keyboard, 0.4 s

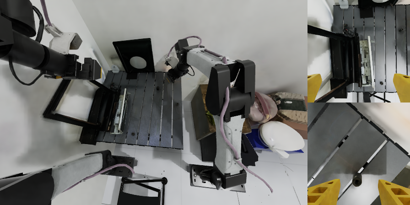R 91 533 461, -21 93 30, 82 0 57, 49. L -259 263 260, 3 89 46, 100 1 -8, 94. Camera 580, -6 88 47, 100 7 0

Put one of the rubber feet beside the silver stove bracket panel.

R> a1 f13 w1 x1
